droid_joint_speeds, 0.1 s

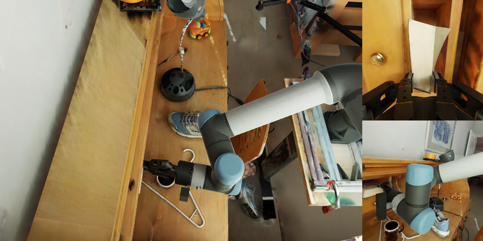R joints -162 -48 70 -24 -245 90, 821 303 268, 99 -11 2, -2 0 100, 28. Camera 690 519 1049, 3 -44 -90, -100 -7 1

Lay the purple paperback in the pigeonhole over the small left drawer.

[0.00, 0.00, 0.00, 0.00, 0.00, 0.00, 0.94]
